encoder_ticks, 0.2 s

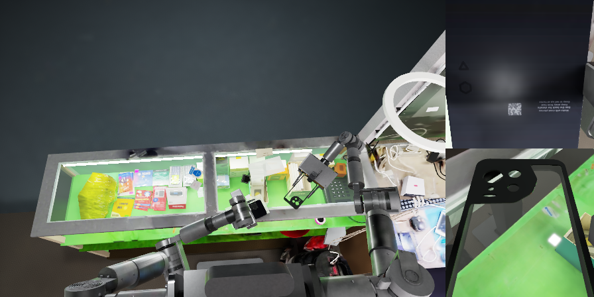R joints 154 -71 -109 -11 57 123 -144, 431 -334 25, -57 60 -56, 73 69 0, 78. L joints -106 -114 161 -84 -7 100 -6, 341 -75 18, 8 -20 -98, -94 -34 0, 73. Camera 31 45 1314, 44 -2 -90, -6 -100 -1
3795,1246,804,1918,2694,3445,408,78,837,747,3881,1088,1968,3190,1984,73

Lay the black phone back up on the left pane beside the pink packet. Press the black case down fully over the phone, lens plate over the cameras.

3797,1244,802,1929,2693,3442,403,74,821,745,3886,1079,1952,3203,1971,64
